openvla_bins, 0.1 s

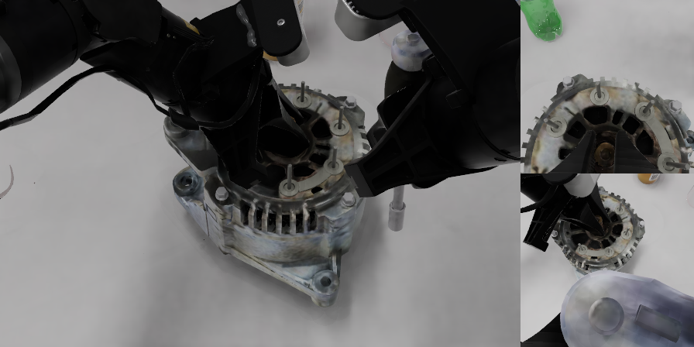R 90 -28 529, -28 8 96, 84 -47 29, 25. L 23 -35 678, 62 34 71, 18 82 -54, 14. Camera 703, -1 -54 -84

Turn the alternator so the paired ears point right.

136 128 127 132 116 116 0 127 128 128 128 118 112 0
